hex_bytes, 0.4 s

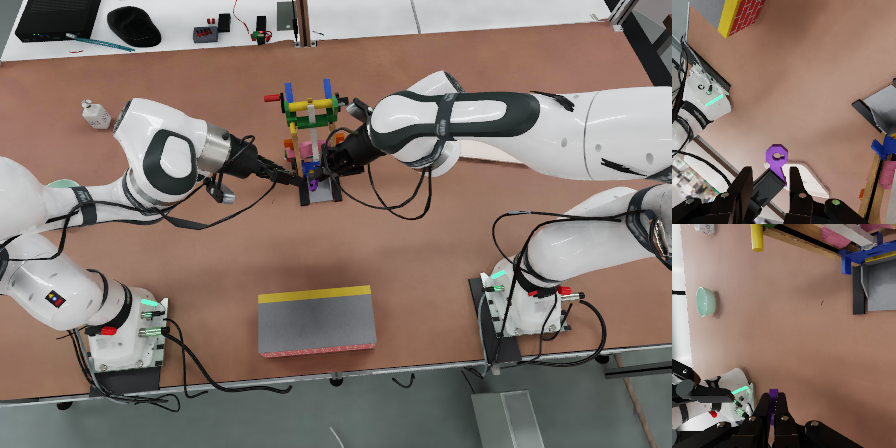R -45 762 479, -71 70 -7, 70 71 7, 7. L -103 739 455, 72 69 8, -56 50 66, 34. Camera 1050, -1 91 42, 100 1 0

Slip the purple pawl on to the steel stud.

800800800800800800FFF8048078028008008009F8
